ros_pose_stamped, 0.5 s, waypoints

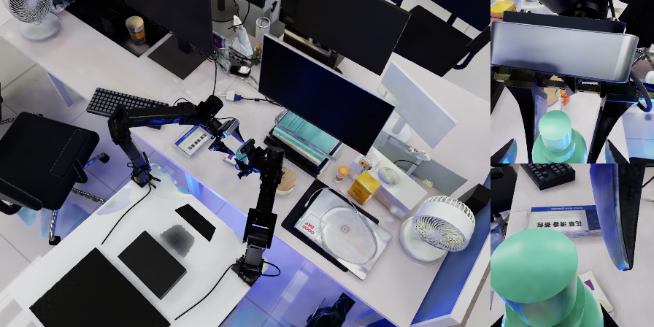R 289 2 182, 3 90 -44, 100 -4 -1, 46. L 285 18 234, 11 -91 -39, -99 -12 2, 60. Camera -294 -482 1535, 37 29 -88, 66 -75 3
right_pose: {position: {x: 0.2885, y: 0.0021, z: 0.1817}, orientation: {x: -0.613, y: -0.587, z: -0.379, w: 0.368}}
right_gripper: {position: 0.0457}
left_pose: {position: {x: 0.2852, y: 0.0177, z: 0.2337}, orientation: {x: 0.629, y: -0.549, z: 0.408, w: 0.370}}
left_gripper: {position: 0.0603}

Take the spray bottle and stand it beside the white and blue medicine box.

right_pose: {position: {x: 0.2887, y: 0.0019, z: 0.1818}, orientation: {x: -0.613, y: -0.587, z: -0.379, w: 0.368}}
right_gripper: {position: 0.0011}
left_pose: {position: {x: 0.2901, y: 0.0047, z: 0.2258}, orientation: {x: 0.635, y: -0.543, z: 0.410, w: 0.366}}
left_gripper: {position: 0.0602}
